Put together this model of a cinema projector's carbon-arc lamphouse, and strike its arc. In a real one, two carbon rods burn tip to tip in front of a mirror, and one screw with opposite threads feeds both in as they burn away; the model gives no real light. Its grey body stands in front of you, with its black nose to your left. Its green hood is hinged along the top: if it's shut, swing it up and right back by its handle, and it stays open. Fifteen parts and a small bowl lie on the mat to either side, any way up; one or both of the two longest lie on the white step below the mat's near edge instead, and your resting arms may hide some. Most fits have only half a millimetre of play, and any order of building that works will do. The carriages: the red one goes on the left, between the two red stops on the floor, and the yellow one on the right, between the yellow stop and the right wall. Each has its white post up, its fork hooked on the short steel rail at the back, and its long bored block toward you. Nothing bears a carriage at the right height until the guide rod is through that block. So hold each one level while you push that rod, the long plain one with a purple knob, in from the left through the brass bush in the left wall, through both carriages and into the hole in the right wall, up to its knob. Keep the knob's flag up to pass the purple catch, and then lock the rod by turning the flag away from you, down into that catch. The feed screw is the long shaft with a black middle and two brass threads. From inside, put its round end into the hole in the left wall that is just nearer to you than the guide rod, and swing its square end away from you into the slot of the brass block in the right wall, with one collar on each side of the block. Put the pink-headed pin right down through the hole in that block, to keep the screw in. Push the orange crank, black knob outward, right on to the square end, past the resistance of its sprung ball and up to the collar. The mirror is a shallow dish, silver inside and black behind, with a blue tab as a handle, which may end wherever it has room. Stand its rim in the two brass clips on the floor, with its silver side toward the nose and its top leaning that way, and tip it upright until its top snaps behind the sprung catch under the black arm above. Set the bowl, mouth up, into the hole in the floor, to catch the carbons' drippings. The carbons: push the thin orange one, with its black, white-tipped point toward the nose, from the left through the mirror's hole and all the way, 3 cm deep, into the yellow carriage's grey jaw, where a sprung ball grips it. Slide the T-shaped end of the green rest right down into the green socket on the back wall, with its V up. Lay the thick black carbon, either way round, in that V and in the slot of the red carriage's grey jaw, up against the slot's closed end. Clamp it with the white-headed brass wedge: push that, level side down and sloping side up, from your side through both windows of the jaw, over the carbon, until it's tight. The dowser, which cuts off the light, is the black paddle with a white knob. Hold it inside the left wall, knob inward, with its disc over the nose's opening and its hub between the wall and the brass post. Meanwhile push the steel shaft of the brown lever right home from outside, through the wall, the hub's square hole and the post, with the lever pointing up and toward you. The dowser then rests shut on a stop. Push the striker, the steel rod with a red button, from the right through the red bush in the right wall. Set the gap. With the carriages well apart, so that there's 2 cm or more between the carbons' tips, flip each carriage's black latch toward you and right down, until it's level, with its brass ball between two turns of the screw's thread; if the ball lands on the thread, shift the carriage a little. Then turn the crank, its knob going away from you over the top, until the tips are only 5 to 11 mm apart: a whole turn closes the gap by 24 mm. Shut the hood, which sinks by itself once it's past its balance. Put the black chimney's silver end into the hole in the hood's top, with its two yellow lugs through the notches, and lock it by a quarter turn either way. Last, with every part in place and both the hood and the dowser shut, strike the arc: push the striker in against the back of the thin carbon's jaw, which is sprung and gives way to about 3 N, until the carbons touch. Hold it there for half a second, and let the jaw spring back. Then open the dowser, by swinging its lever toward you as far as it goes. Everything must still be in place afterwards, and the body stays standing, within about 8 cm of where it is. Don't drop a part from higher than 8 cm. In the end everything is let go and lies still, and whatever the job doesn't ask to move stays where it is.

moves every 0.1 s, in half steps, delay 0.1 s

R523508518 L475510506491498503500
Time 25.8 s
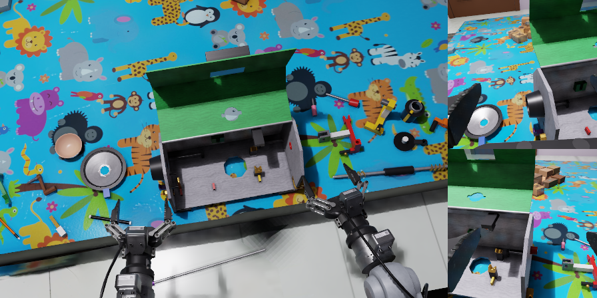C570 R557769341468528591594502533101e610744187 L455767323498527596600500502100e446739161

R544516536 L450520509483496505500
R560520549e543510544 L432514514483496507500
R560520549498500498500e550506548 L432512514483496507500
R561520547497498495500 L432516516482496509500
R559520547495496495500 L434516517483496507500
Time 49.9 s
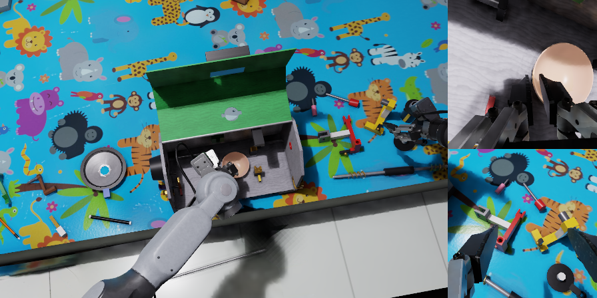C570 R609797383465573558583495556060e651724251 L499832358507589546582469548010e442752251

R472558473511522504483e483538448 L490462466502504502500
R473558471509522504492e482534454 L490466464
R471560468508520501500 L481470456504506503500
R470558472508520503500 L469474446505510505500
R472558475509520504500 L461480436505510507500
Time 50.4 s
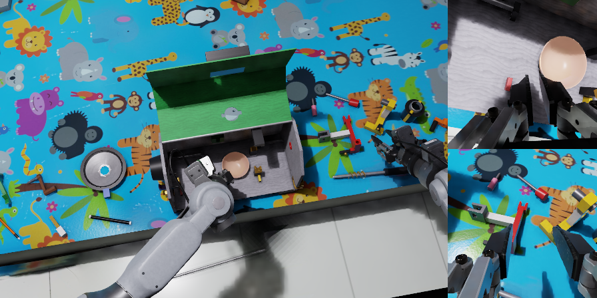C570 R604810378476567570592492539043e646734240 L495824350506588548585470544010e434750245

R483536483506514501500 L479486456503506505500
R481540480504514503500 L479486456503508505500
R484542485510518502500 L471480448505510507500
R474560473508520503500 L461480436505510509500
R482548476504514503500 L480486452503508505500
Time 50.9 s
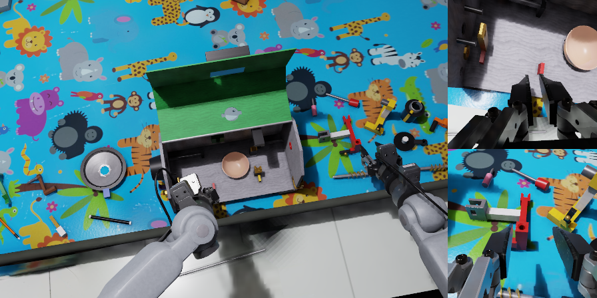C570 R600821374487561578597491523043e636744233 L485819338504586551589474537010e422746234

R492520490502506500500 L478486453503508505500e472486454
R504504499 L469480446503508507500e465478445
L462478436503508507500
L475482457503508505500
L475484455503508505500
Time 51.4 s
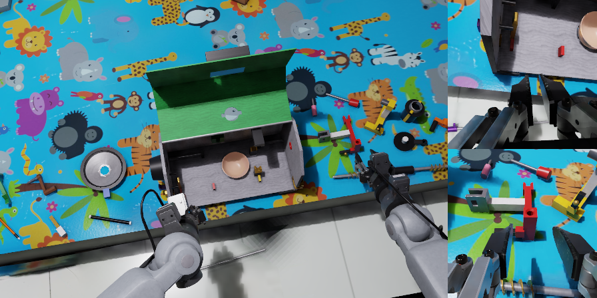C570 R598825372491560580598491518043e632747230 L477814325503584554593478529010e412738221

L469480448505508505500
L462480436503510507500
L478486451501508504500
L468482484503508505500
L450478505505510507500
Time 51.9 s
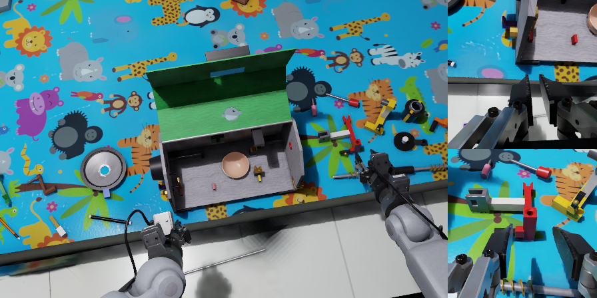C570 R598825372491560580598491518043e632747230 L469809316504583556596481521010e403727213

L430472516506510511500e471452481
L455478514505506507500e484472487
L459480515503504505500
L450480518503508507500
L432472529505508509500
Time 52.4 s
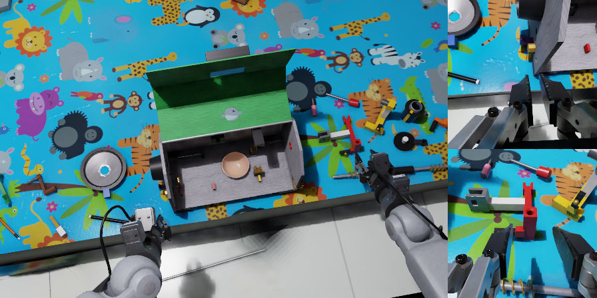C570 R598825372491560580598491518043e632747230 L456804320503581559598487513010e397718210

L448480521505506507500
L448480521505506507500
L443478522505508507500
L430472530506506509500
L448480521503504507500
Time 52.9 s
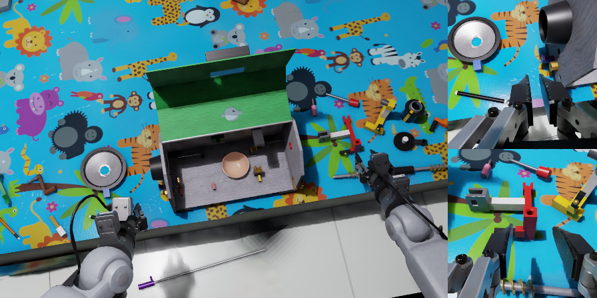C570 R598825372491560580598491518043e632747230 L442798326503578563599492506010e393708208

L456484517503504507500
L461486515503506507500
L461488513503504507500
L467488512
L476490510502502502500
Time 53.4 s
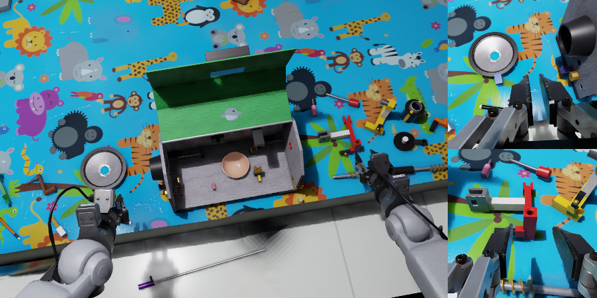C570 R598825372491560580598491518043e632747230 L433795329502577564600496502010e391702207

L480492509
L481494507502502502500
L483494505
L481494505501502504500
L483492507
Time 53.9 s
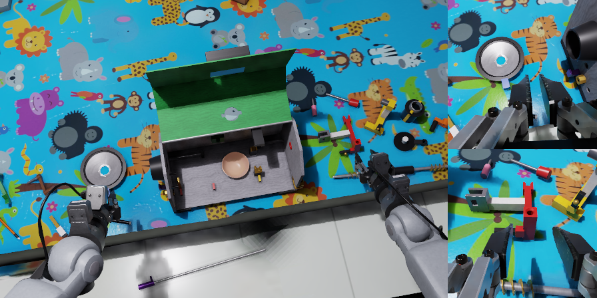C570 R598825372491560580598491518043e632747230 L430793331502576565600497500010e391700207

L487496506
L491498503
hold
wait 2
R497514520
R494526533
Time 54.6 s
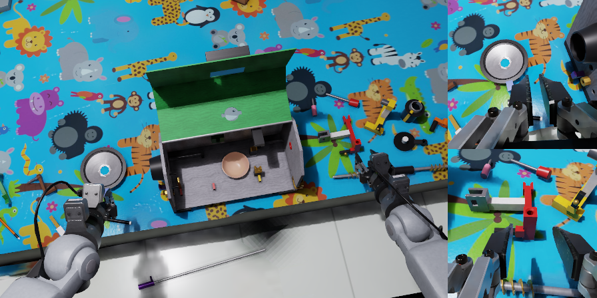C570 R598826372491560580598491518043e631748231 L428792332502576565600498500010e391700207

R494520533
R499516530
R497514528
R496512524
R497508516
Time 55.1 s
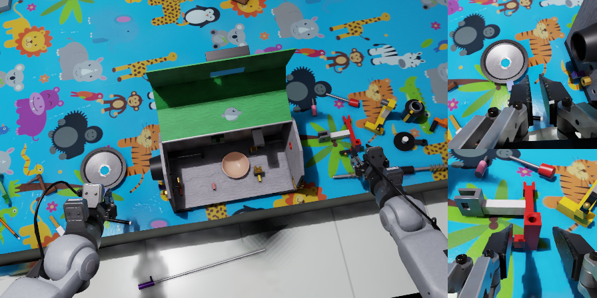C570 R597832379491560580598491518043e627751237 L428792332502576565600498500010e391700207

R498506514
R497506516
R497506518
R497506516
R497506516
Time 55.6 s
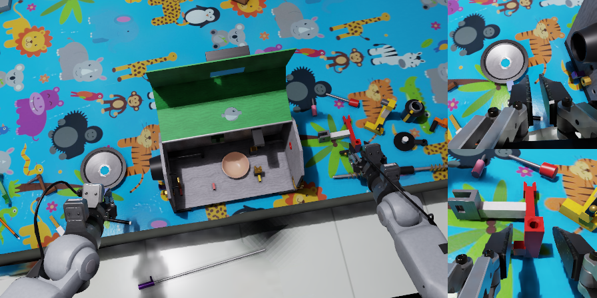C570 R597834382491560580598491518043e625752240 L428792332502576565600498500010e391700207

R498502512
R499498508
R499498506
R497496504
hold
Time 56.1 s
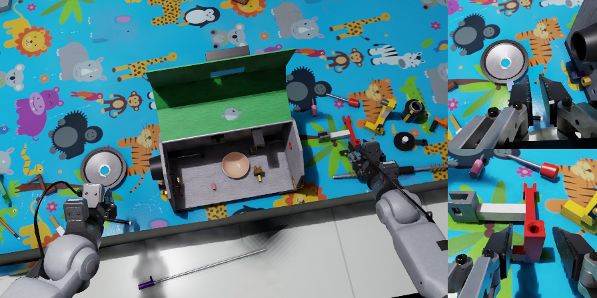C570 R597835383491560580598491518043e624752242 L428792332502576565600498500010e391700207

hold
hold
R500498502500500502460
R500500502500500502460
R502500500500500500470
R502500500500500500483
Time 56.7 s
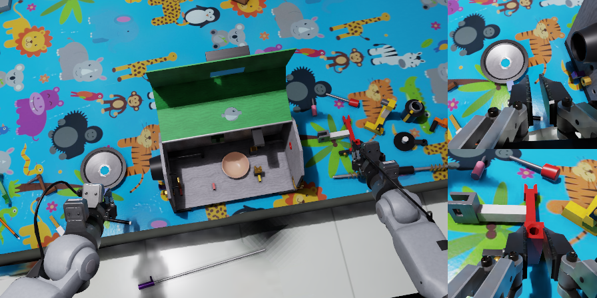C570 R596835384490560580598492518018e624752242 L428792332502576565600498500010e391700207

R502500500500502500483
R502500500500502500483
hold
hold
hold
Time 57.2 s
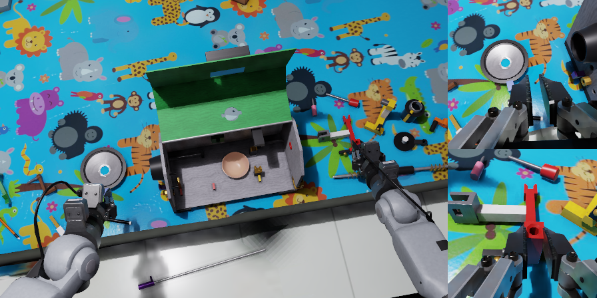C570 R596835384491560580598492517018e625752242 L428792332502576565600498500010e391700207

hold
R502480500 L531494499510508502529
R500460500 L560488496520514503529
R499450504 L576496485518514499520
R496444501503494505490 L578496483518514499505
R491444494503490509490 L579494488520514502500
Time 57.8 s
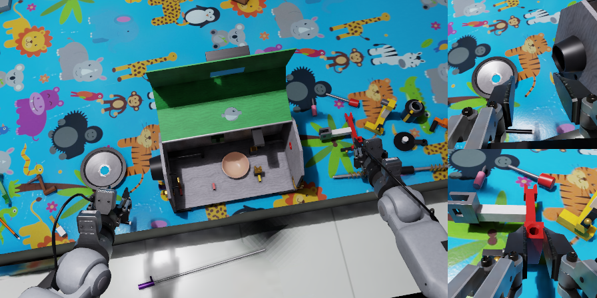C570 R595827383489560579598494519018e628750240 L439788333506564576600502491039e391701205

R495446495503490507490 L578496485518514501500
R487444492504486511490 L575496487518514499500
R482438485503482515490 L575494487520514500500
R488440486503484515490 L571496486518514501500
R486438487505482515490 L573496487518514501500
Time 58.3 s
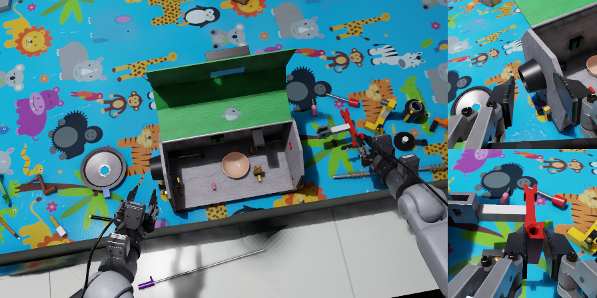C570 R592813380472556578595504531018e636744237 L457785331515549586597508479039e394707205

R482438485505480517490 L575492489520514502500
R488442488503484515490 L569498488518512501500
R488442488503484515490 L565498489518512501500e522546492
R482438485505480517490 L569496490520514502500
R488442488506482513490 L565496491518512499500
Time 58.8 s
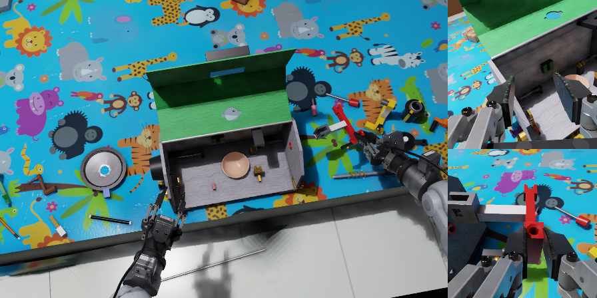C570 R587798376450547573586518547018e642738235 L475781330526530592594516468039e398717204

R481456478504484513490 L564496493518512501500
R469466468503482517490e502496490 L568494492522512502500
R465474465503482517490e498502489 L565496491520512502500
R467476466503484515490 L565500491518512501500
R462478461503482517490 L566494493520512502500
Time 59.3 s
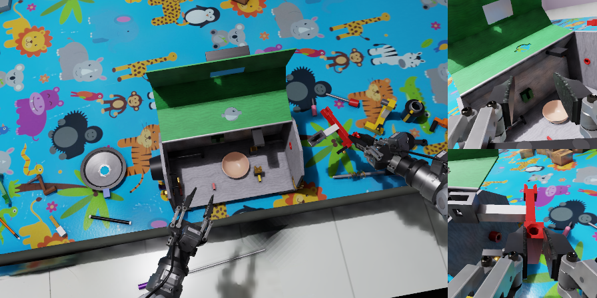C570 R580789369435538566576526560018e644735234 L490778329535514592589524462039e403727205

R462482463503484517490 L564496493518512501500
R464484463503484515490 L562494495520512503500
R457482456503482517490 L565490497522514504500
R462482461503482517490 L563492497520512502500
R460484460503482517490 L563492497520512502500e539542509
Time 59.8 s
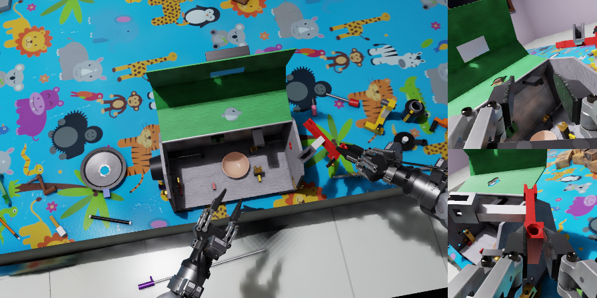C570 R568783357419524553558535573018e644736233 L509775327547496588583535457039e412738208

R460480462503482517490 L568490496522514502500
R460480464503484515490 L559492498520512502500
R460480464503484515490 L561494499520510503500
R460478462503482517490 L563490499522512502500
R465480467503484515490 L557490498518512501500
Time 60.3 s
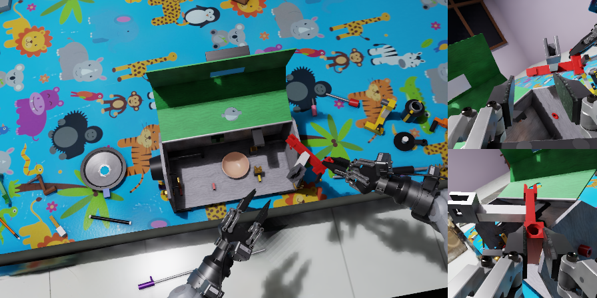C570 R557778347409511540540541582018e641739234 L527771325558480579577546455039e420746212

R479488482503492509490 L534496502512506502500
R480490484503492509490 L514498502
R479488480502490511490 L504500501
R480488484503492509490
R486490487503494507490
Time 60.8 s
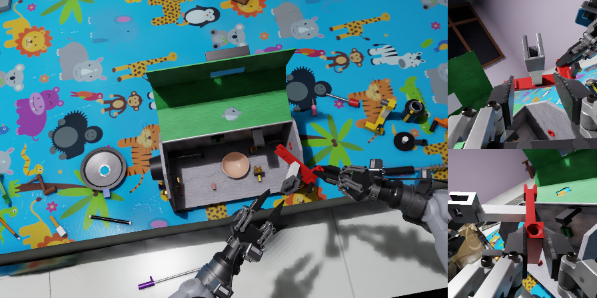C570 R552776341405502532530542586018e639741236 L531771325561477576575549455039e424749215

R488492490503494505490
R489494492501496504490
R489492492501496504490
R490492490501496504490
R489492492501496504490 Le494496511
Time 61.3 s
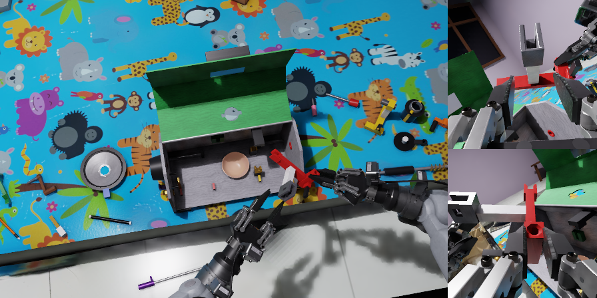C570 R549774338404499528525542587018e638742236 L531771325560477576575549455039e423749215

R493494495 Le494496513
R496496499
hold
hold
hold
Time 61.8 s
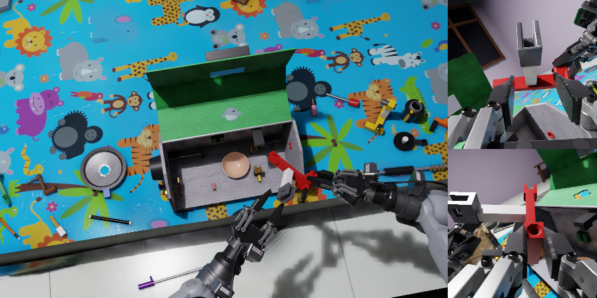C570 R548774338404498527524542587018e637743236 L531771325561476576575549455039e423749217

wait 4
L511496518498500500500
L521492532
L525486533500500500500
L516494527
L512496522
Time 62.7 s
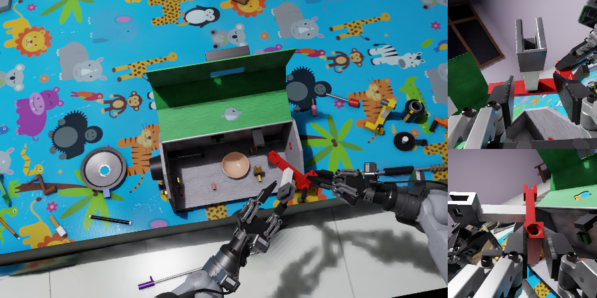C570 R548774338404497527523542588018e637743237 L535769330560477576575548455039e425750220

L511498520
L509498516
L507498516
L507498516
L507498516
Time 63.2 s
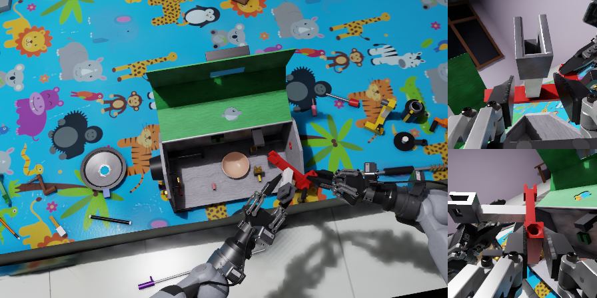C570 R548774338404497527523542588018e637743237 L537768334560477576575548455039e427751223

L506498513
L503500509
L501502504
hold
hold
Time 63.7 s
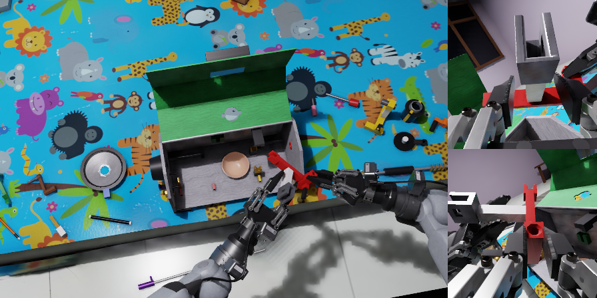C570 R548774338404497527523542588018e637743237 L538767336560477576575548455039e428752224

hold
L500502502498500502461
L500500502498500502461
L498496500500500500473
L500498498500500500485
L500498498500500500485
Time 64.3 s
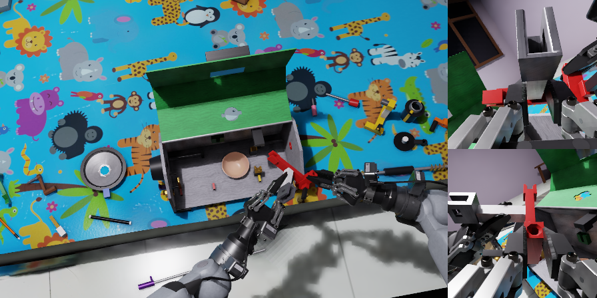C570 R548774338404497527523542588018e637743237 L538768336560478577575548455016e428752224

L500498498500500498485
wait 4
R500500500500500500524
R500500500500500500524
R500500500500500500520
R500500500500500500506
hold
hold
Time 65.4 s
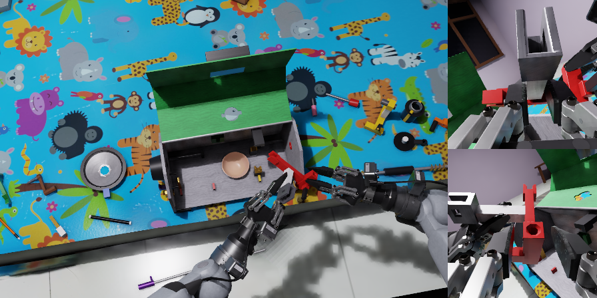C570 R548774338404497527523542588040e638742236 L538768336560478577575548455016e428752224

hold
R530502493
R560502484
R548508490
R546510490
R558506484
R539512487508508487500e532464481 L502500500501506516490
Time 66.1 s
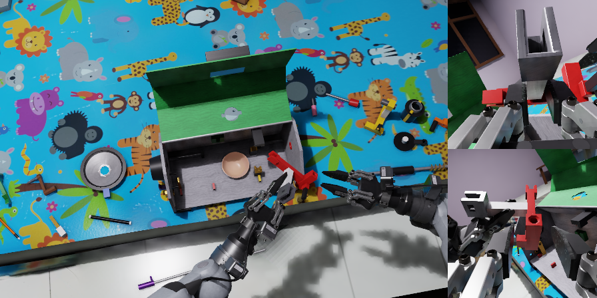C570 R560773334404496526522542588040e641738233 L538768336560478577575548455016e427751224

R502514490518514477500e533460465 L502500500502512533490
R475506479523512476500 L498490502504514537490
R473504479523512476500 L502488500504514535490
R475502481523512476500 L504488499504514535490
R476502484523512474500 L502490500504514535490
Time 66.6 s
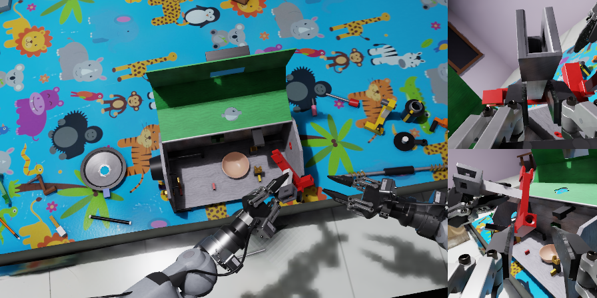C570 R559776333408510539540519589040e647732225 L539770336571497570554567448016e419744227

R475502483523512476500 L502488500504514535490
R475500481525512476500 L502490500502514537490
R475502481525514476500 L502490500502514537490
R475502483523514476500 L502486502504514535490
R475500483522514478500 L504488501504514535490
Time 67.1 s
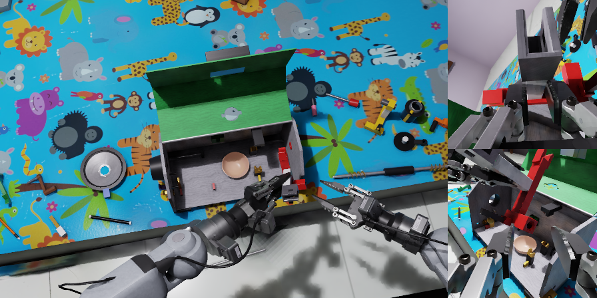C570 R553778330420522555553484583040e646727213 L539770336576524560518581444016e411735235

R476500486522514478500 L502492500504516535490
R475504483523514476500 L502490500504516535490
R475504483523514476500 L499492504504514537490
R475502483520514477500 L502490502504514537490
R474504485520514477500 L504488503504514535490e507480552
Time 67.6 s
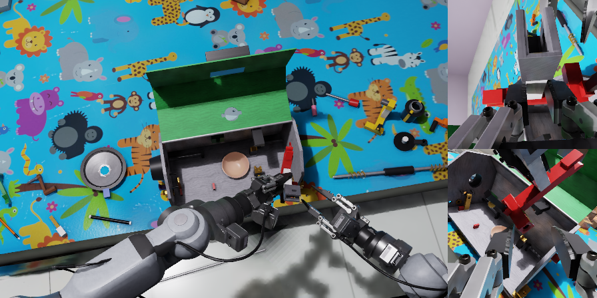C570 R548779328434526571556454569040e640729201 L539770335571549551483581445016e409727246

R476504486520512479500 L504490503502512533490e511482551
R478504486515510482500 L503490505503510527490
R484504489513510486500 L503490505504510521490
R486504489512510488500 L502496502502508521490
R486508489513508486500 L500496502502508523490
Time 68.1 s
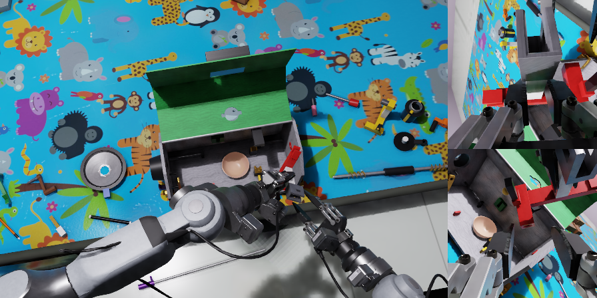C570 R544780326446523581553434554040e633732194 L539770336561565545458575448016e411723257

R486506489513508486500 L502494500502508521490
R489504492508506489500 L502494502501506516490
R495504493 L502498502501504508490
L499498504
L495502503
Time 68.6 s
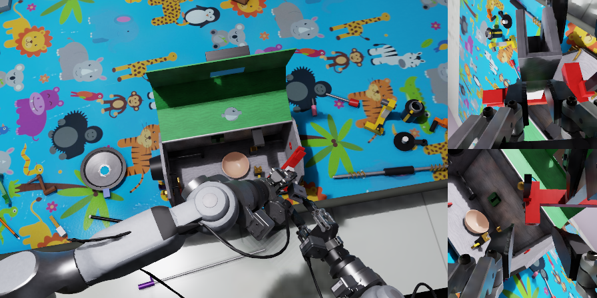C570 R541780325451522584550427547040e629734191 L540769335556571543448570451016e414720264

L495502503
L495502503
L495502503
L497500504
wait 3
R489504518
R480506533
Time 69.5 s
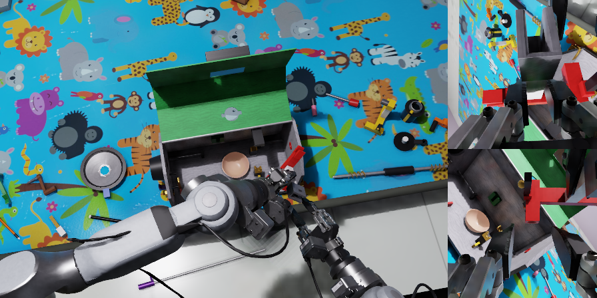C570 R541781326451522584549427548040e628735192 L539769336555571543448570451016e414720264

R479504537
R485506528500502500500
R488506522
R487506518
R491504517
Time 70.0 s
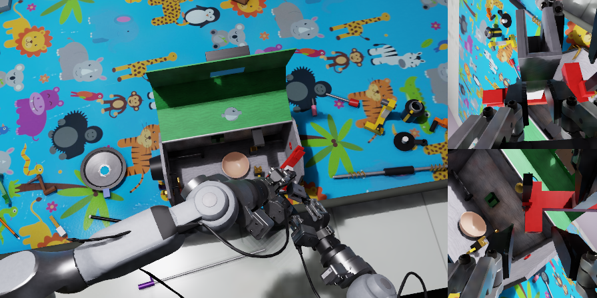C570 R537782332452522585550427547040e625741196 L539769336555571543448570451016e414720264

R491504515
R491504515
R492504513
R492504511
R495504507
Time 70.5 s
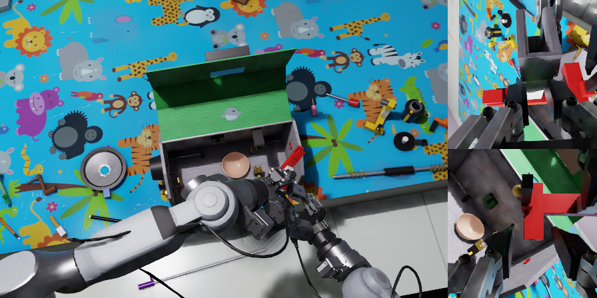C570 R535783335452522585550427547040e623744199 L539769336555571543448570451016e414720264

R497502504
hold
hold
hold
R498502502500500500460
R500502502500500500460
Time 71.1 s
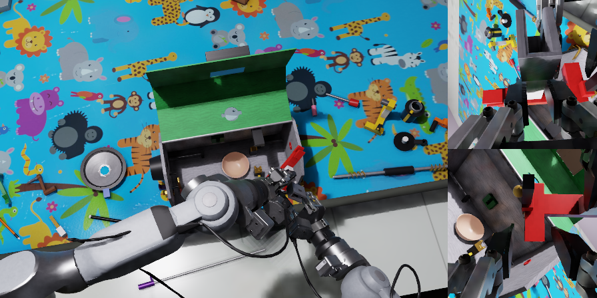C570 R535783336452522585550427547028e623744199 L539769336555571543448570451016e414720264

R500500500500500500472
R500500500500500500483
R500500500500500500483
R500500500500500500483
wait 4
L500500500500500500524
L500500500500500500524
L500500500500500500520
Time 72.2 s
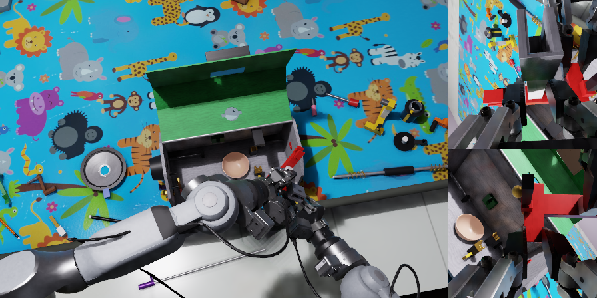C570 R535783336452522585550427547018e623744199 L539769336555571543448570451034e414720264

L498502500500500500506
hold
hold
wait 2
L482482487
L466462472
